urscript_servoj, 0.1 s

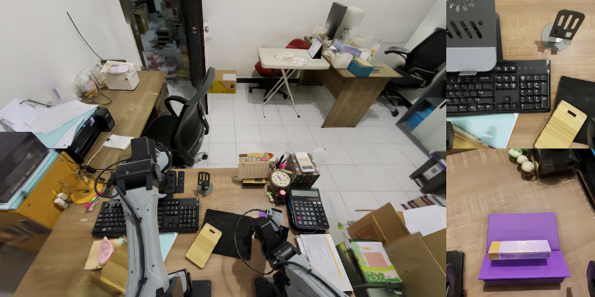R joints 29 45 12 -19 32 35, 221 -161 55, 71 -22 -67, -30 -95 0, 98. L joints 13 77 98 -85 5 11, 270 228 310, 45 1 -89, 2 -100 0, 98. Camera -63 52 849, 68 -3 -74, -3 -100 1
servoj([0.5082, 0.7815, 0.2022, -0.3357, 0.5655, 0.6141]) # right
rq_move(0) # right
servoj([0.2311, 1.3396, 1.7105, -1.4802, 0.0897, 0.1948]) # left
rq_move(0) # left

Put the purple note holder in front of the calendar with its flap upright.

servoj([0.4828, 0.8271, 0.1645, -0.2511, 0.5470, 0.5878]) # right
